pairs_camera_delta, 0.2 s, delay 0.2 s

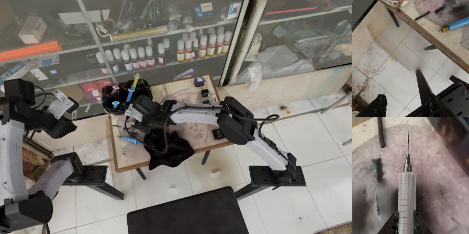R -171 31 914, -59 21 78, 29 -85 44, 14. L -375 29 715, 23 16 96, 81 52 -28, 40. Camera 837, -1 -48 -88

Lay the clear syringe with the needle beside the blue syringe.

R: position x=-8 y=+3 z=+2 rotation rx=-0.4 ry=-2.1 rz=+0.0 grip=-14 | L: position x=+0 y=+0 z=+0 rotation rx=+0.0 ry=+0.0 rz=+0.1 grip=+1
